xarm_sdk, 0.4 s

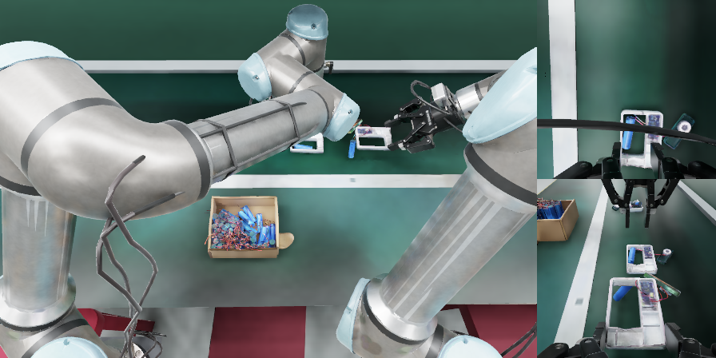R 543 -308 69, 0 74 -67, 100 -3 -3, 63. L 562 -88 84, -4 -6 -100, 100 0 -4, 33. Camera -2 5 869, 47 -1 -88, 0 -100 0
right.set_servo_cartesian([543.0, -307.8, 68.7, -177.7, -47.8, 86.7])
right.set_gripper_position(611)
left.set_servo_cartesian([561.7, -88.4, 84.2, -177.9, 3.5, 90.2])
left.set_gripper_position(325)

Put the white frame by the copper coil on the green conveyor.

right.set_servo_cartesian([557.6, -310.6, 45.0, -177.8, -47.8, 86.8])
right.set_gripper_position(490)
left.set_servo_cartesian([561.8, -88.4, 84.2, -177.9, 3.5, 90.2])
left.set_gripper_position(329)
